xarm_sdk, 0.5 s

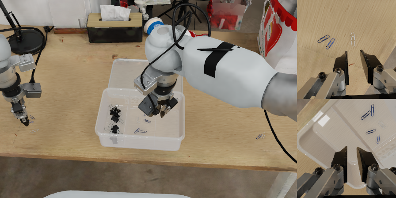R 599 -41 122, 18 -1 -98, 66 75 11, 17. L 599 386 57, 0 1 -100, -90 -45 0, 18. Camera 8 -15 865, 66 1 -75, 4 -100 1
right.set_servo_cartesian([599.3, -41.2, 122.3, 173.5, 8.0, 137.8])
right.set_gripper_position(143)
left.set_servo_cartesian([599.2, 386.2, 57.4, -179.9, 0.3, -63.6])
left.set_gripper_position(154)

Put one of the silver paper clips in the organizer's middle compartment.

right.set_servo_cartesian([603.6, -119.8, 122.1, 175.0, 7.7, 138.2])
right.set_gripper_position(149)
left.set_servo_cartesian([599.2, 386.2, 58.1, -179.8, 0.2, -63.5])
left.set_gripper_position(155)
